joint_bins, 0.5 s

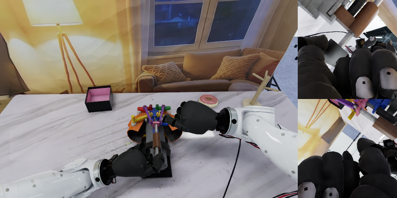R joints -65 -40 51 -91 -93 -38 -52, 440 -83 262, 36 62 -70, -24 -67 -71, 24, tips -55 -113 190, -44 -146 200, -50 -116 104, -25 -109 113, -14 -106 108. L joints 57 -46 -8 -86 87 14 60, 348 -30 179, 31 -83 -45, 4 -47 88, 34, tips -23 113 210, -11 149 211, -23 116 122, -2 109 119, 11 106 111. Camera 88 -19 703, 71 2 -70, 1 -100 -2

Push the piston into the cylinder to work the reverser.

128 128 127 128 128 128 128 74 128 128 128 128 128 128 128 128 128 128 128 128 128 128 128 129 127 127 129 128 129 130 131 123 125 129 125 135 131 128 128 128 128 128 128 128 128 128
